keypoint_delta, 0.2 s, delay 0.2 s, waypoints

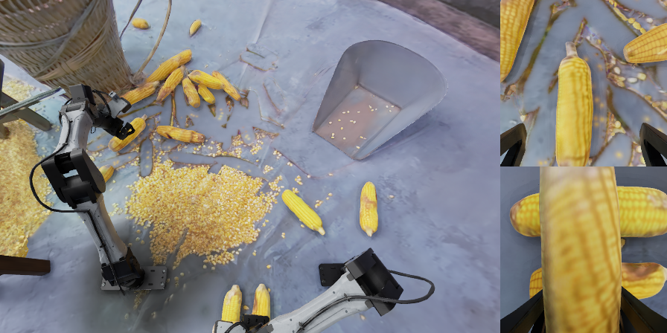R 13 838 -40, -11 99 9, 8 -8 99, 53. L -485 812 651, 16 83 53, 82 19 -54, 97. Camera 930, 1 87 50, 100 -1 0

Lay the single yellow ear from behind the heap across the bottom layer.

R492490492488495540483502458 L489515515513497492507504502
